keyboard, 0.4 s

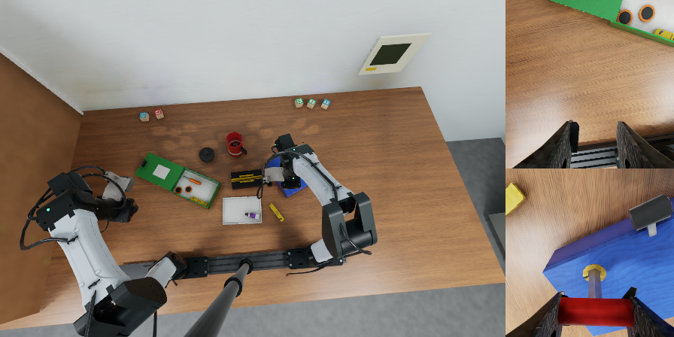R 133 808 242, 4 100 -1, -3 1 100, 47. L -399 682 115, 2 98 20, 99 1 -12, 35. Camera 896, -1 94 34, 100 1 0

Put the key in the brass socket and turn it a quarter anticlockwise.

R> f1 w2 q1 x8
